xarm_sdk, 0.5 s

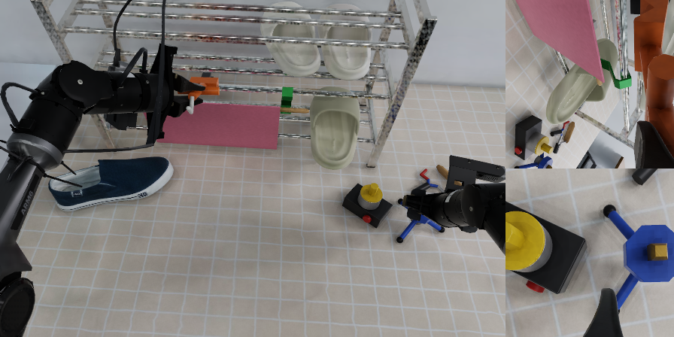R 399 -301 112, 44 -5 -90, -17 -98 -3, 68. L 483 149 306, 62 -56 -55, 55 -18 81, 15. Camera 10 11 764, 58 5 -81, 8 -100 0
right.set_servo_cartesian([399.1, -301.2, 112.3, -178.0, -26.1, -10.8])
right.set_gripper_position(576)
left.set_servo_cartesian([482.6, 149.0, 305.8, 123.9, 11.2, 55.5])
left.set_gripper_position(125)

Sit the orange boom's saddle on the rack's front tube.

right.set_servo_cartesian([402.8, -302.0, 111.2, -178.5, -27.1, -10.7])
right.set_gripper_position(581)
left.set_servo_cartesian([479.1, 147.8, 307.6, 123.9, 11.8, 55.3])
left.set_gripper_position(0)
